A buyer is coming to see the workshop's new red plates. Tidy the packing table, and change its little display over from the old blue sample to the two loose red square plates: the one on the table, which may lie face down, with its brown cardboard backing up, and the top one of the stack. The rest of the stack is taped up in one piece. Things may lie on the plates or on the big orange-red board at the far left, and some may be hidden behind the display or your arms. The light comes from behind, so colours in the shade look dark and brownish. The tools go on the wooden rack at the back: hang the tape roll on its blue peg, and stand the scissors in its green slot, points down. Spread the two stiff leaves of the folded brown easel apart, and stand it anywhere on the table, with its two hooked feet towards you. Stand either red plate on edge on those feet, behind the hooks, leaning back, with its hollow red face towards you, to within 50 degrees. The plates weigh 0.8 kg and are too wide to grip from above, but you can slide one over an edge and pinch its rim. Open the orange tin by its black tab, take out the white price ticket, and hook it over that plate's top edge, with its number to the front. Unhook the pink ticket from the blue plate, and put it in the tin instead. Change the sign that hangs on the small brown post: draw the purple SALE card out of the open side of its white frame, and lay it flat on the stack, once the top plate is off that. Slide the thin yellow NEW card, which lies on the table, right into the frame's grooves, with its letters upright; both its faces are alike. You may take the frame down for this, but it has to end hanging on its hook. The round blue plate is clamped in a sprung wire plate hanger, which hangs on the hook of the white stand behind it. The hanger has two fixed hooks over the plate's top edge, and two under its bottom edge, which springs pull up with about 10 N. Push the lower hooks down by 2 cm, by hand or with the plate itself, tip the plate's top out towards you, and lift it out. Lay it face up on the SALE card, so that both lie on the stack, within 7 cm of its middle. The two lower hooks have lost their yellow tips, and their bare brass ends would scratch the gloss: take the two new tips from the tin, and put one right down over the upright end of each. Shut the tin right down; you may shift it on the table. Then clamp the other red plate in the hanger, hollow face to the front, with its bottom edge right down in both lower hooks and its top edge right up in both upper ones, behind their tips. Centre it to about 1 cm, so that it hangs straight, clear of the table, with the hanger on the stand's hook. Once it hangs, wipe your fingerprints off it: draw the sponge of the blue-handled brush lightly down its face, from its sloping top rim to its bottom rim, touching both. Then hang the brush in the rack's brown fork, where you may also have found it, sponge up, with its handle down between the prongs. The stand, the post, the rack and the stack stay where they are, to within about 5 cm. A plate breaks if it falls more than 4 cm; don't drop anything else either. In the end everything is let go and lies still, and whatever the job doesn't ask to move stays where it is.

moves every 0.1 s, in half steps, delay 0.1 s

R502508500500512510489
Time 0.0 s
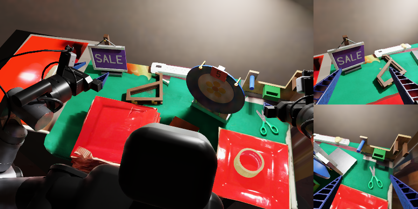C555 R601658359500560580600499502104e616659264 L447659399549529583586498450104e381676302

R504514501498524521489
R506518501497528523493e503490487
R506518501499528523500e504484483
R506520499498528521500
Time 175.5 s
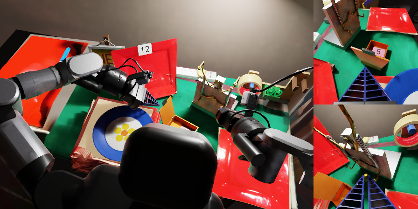C555 R558676366485548586593536496009e614624260 L504684374583554486484500401000e401627339

R508510498515476476492
R508510498515478476492
R507512496515478476492
R507512496515476476492
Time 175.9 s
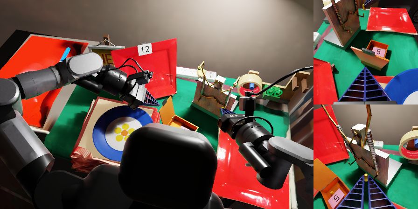C555 R559677366477541588597518517009e614623255 L504684374583554486484500401000e401627339

R507512496515478476492
R508512498517478476492
R504510499509488486492
R506508499
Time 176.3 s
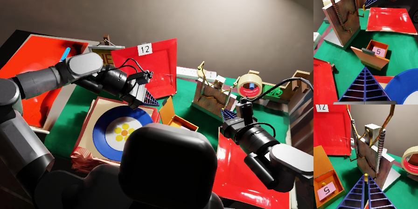C555 R559678366469534589594499533009e614623253 L504684374583554486484500401000e401627339

hold
hold
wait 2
R497502505507502503492
R496502509515502503492
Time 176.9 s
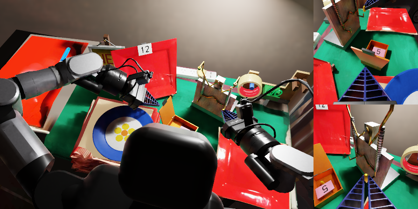C555 R560679366469533589594497534009e614624253 L504684374583554486484500401000e401627339

R495512503509500502492
R500516500
R500514500
R502514500
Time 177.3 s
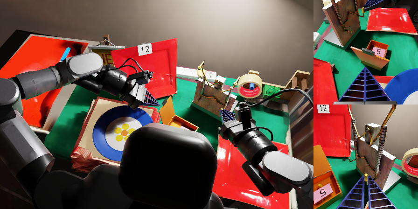C555 R559680367469528591594496533009e615626255 L504684374583554486484500401000e401627339

R502514500
R502514500
R502514500
R502514500
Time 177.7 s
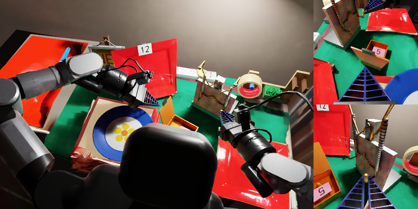C555 R559682367469528591594496533009e615627255 L504684374583554486484500401000e401627339

R504510501
R502506502
hold
hold
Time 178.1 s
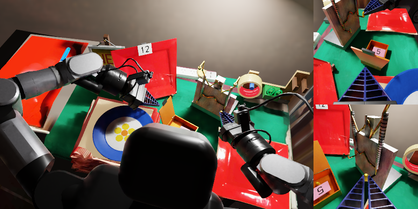C555 R559684367469528591594496533009e615628256 L504684374583554486484500401000e401627339

hold
hold
R502502500500500500514
R502500500500500500512
R500500500500500500509
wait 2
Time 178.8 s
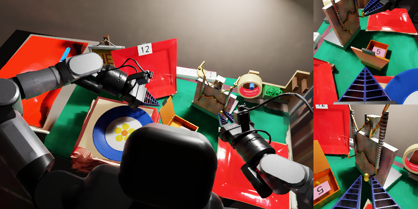C555 R560684367469528591594496533020e615627255 L504684374583554486484500401000e401627339

hold
R502492471494496499500
R506484441485492499500
R504482452489494498500
R473506477490490500500
R444530486484484501500
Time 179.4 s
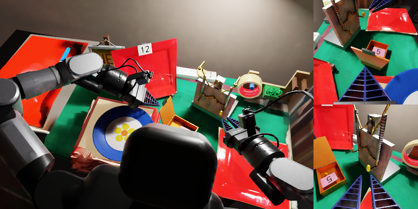C555 R560683359466535587593498537020e613621248 L504684374583554486484500401000e401627339

R445532490484484503500
R445524502490488502500
R439524511494490501500
R431524513496490501500
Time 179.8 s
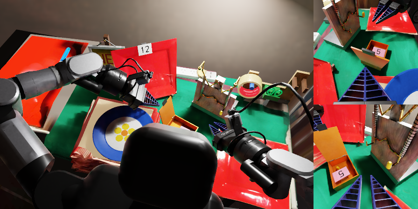C555 R549689358458543580589503546020e615626255 L504684374583554486484500401000e401627339

R457516509498494500500
R455514508495494497500
R442518508494492493500
R432516507495490495500
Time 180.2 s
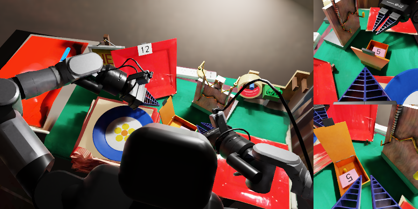C555 R538694359454546576586503550020e616633266 L504684374583554486484500401000e401627339

R454512504495494497500
R463508500497496495500e494528538
R466508495497496495500e493526534
R463506490497494497500
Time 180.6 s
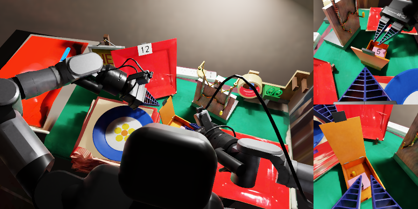C555 R528696360453551572584502554020e614639277 L504684374583554486484500401000e401627339

R472504494
R476502493498496498500
R481502496
R485502497500498498500
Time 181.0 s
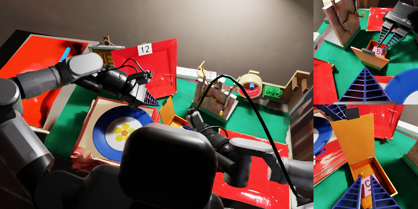C555 R523698358452553570583501556020e613642282 L504684374583554486484500401000e401627339

R487502497
R487500497500498498500
R487500497
R487500497
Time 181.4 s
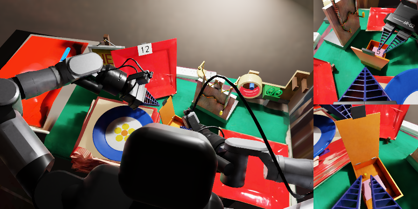C555 R520698358452554569582500557020e612643285 L504684374583554486484500401000e401627339

R491500498
R496498499
hold
hold
